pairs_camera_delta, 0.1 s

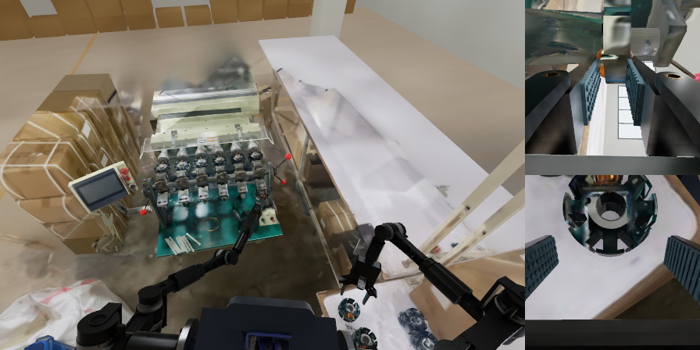R 382 525 1092, -18 90 40, -92 -30 26, 84. L 0 137 1362, 38 -67 64, 1 -68 -73, 21. Camera 1297, 1 -68 -73

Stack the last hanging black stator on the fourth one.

R: position x=+1 y=-2 z=-1 grip=+1 | L: position x=+0 y=+1 z=+1 rotation rx=+0.4 ry=-0.2 rz=+0.2 grip=-21
